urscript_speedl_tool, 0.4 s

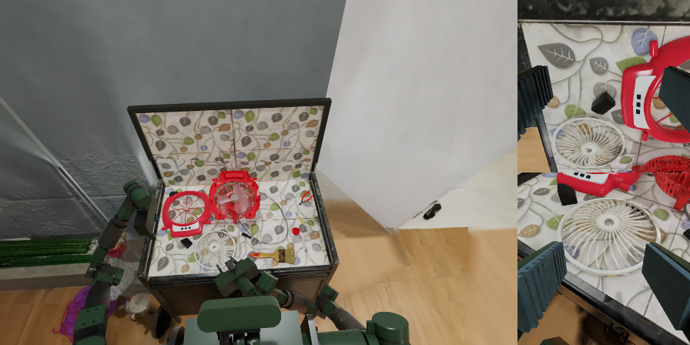R -136 1102 468, -47 58 67, 82 0 58, 57. L -445 1046 601, 0 100 0, -8 0 100, 80. Camera 1207, 0 75 66, 100 0 0

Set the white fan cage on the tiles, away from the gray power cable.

speedl(in_tool([0.000, 0.001, -0.002, 0.01, 0.00, 0.00]), a=5) # right
rq_move(91) # right
speedl(in_tool([0.000, 0.000, 0.000, 0.00, 0.00, 0.00]), a=5) # left
rq_move(22) # left
